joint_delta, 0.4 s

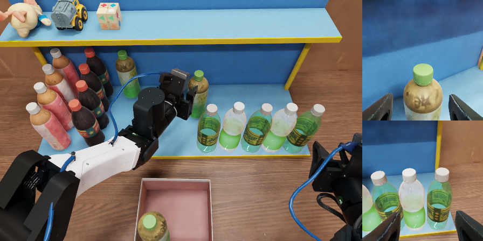R joints -34 35 34 -17 -28 -8, 262 -334 277, 96 -9 -28, -10 -100 0, 50. L joints -31 109 66 36 0 1, 490 -40 228, 86 -50 -14, -50 -86 0, 50. Camera 24 -21 741, 56 0 -83, -2 -100 -1

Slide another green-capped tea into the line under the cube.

R500500500500500500501 L499527529496499500501
